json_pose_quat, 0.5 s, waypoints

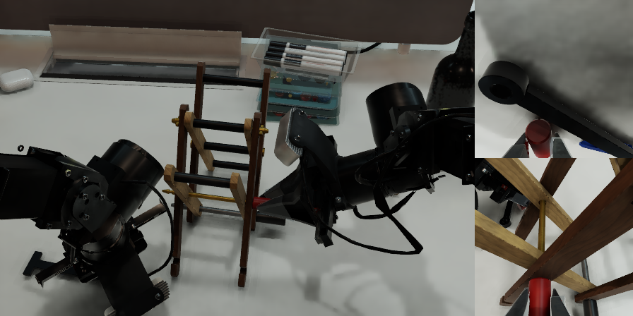R 440 -50 103, 4 87 -48, 99 -8 -6, 16. L 404 154 18, 40 14 -91, -61 78 -15, 15. Camera -28 -56 625, 72 7 -69, 10 -100 0
{"right": {"position": [0.440, -0.050, 0.103], "rotation": [0.364, -0.643, -0.573, -0.355], "gripper": 0.016}, "left": {"position": [0.404, 0.154, 0.018], "rotation": [0.215, -0.334, 0.918, -0.003], "gripper": 0.015}}

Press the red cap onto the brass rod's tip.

{"right": {"position": [0.440, -0.050, 0.102], "gripper": 0.000}, "left": {"position": [0.401, 0.154, 0.062], "rotation": [0.211, -0.332, 0.919, -0.003], "gripper": 0.000}}
